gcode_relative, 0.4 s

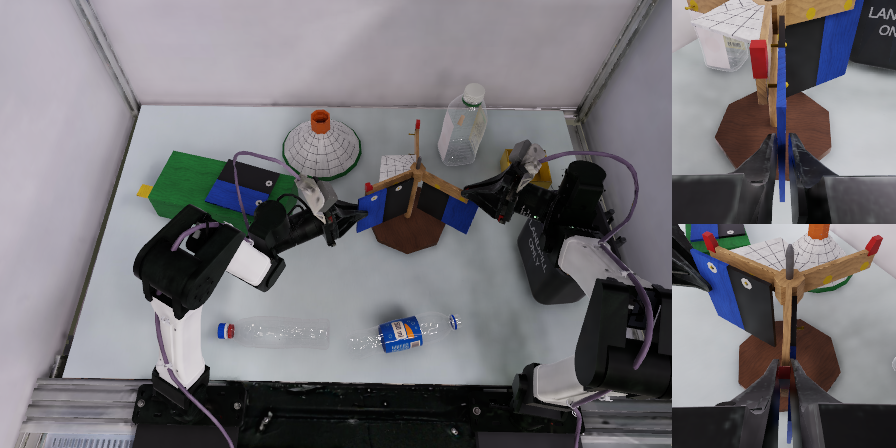R 362 -207 202, 51 85 -11, 86 -51 1, 8. L 354 -4 143, 44 -89 8, -89 -45 -1, 5. Camera -180 27 983, 51 2 -86, 2 -100 -1

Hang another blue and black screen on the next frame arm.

T1 G91 G1 X0.0 Y0.0 Z0.0 A0.0 B0.0 C0.0 S0.0
T2 G91 G1 X5.2 Y3.1 Z-2.0 A0.1 B0.2 C0.1 S0.0
